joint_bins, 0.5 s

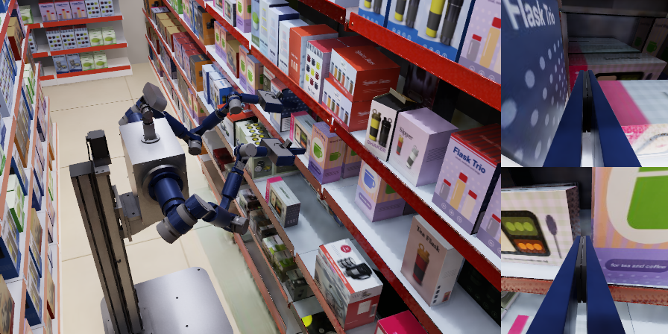R joints -56 116 56 -86 -42 64 36, 687 6 426, 96 6 -26, 5 -100 -3, 0. L joints -131 -89 114 -98 5 63 -22, 792 288 498, 96 -15 -25, -15 -99 3, 0. Torso joints 555. Base. Camera -140 -1387 1442, 32 76 -56, 92 -39 0

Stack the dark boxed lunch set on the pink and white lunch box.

131 133 128 137 122 126 134 0 128 131 126 127 125 128 129 0 128 128 128 128
